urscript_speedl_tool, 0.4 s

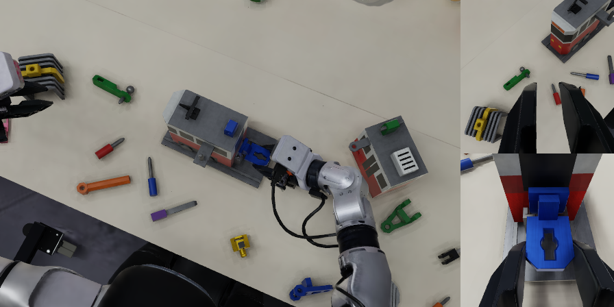R 59 898 222, -77 52 37, 44 1 90, 34. L -269 681 259, 66 68 32, 37 7 -93, 18. Camera 946, 0 97 25, 100 0 0

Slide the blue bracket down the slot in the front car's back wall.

speedl(in_tool([-0.001, 0.001, -0.002, -0.01, 0.00, 0.00]), a=5) # right
rq_move(255) # right
speedl(in_tool([-0.009, -0.008, 0.014, 0.06, 0.01, -0.18]), a=5) # left
rq_move(197) # left
